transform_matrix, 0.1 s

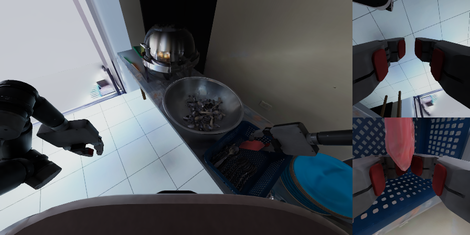R 429 -451 51, 43 33 -84, 66 52 54, 7. L 330 415 110, 7 10 -99, -21 97 9, 26. Base. Head 0 50. Camera 78 0 701, 63 0 -77, 0 -100 0
right matrix: -0.613 0.664 0.428 0.429 0.790 0.519 0.326 -0.451 -0.006 0.538 -0.843 0.051; gripper: 0.007
left matrix: -0.976 -0.206 0.065 0.330 -0.199 0.975 0.104 0.415 -0.085 0.088 -0.992 0.110; gripper: 0.026
base: 0.000 0.000 0.000
head: 0.000 0.878

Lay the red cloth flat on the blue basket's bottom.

right matrix: -0.613 0.664 0.428 0.429 0.790 0.519 0.326 -0.451 -0.006 0.538 -0.843 0.048; gripper: 0.006
left matrix: -0.976 -0.207 0.065 0.330 -0.200 0.974 0.105 0.415 -0.086 0.089 -0.992 0.110; gripper: 0.030
